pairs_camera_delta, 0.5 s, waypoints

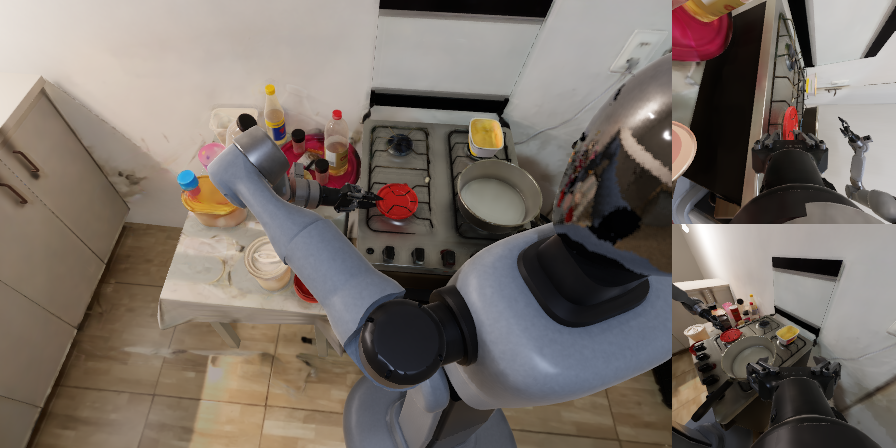R 616 -173 965, -54 -20 81, 74 -58 35, 102. L 113 -62 1111, 92 6 40, 37 -53 -76, 28. Camera 1113, 0 -52 -85

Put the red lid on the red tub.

L: position x=+3 y=+1 z=+1 rotation rx=+0.0 ry=-0.1 rz=+0.1 grip=-8
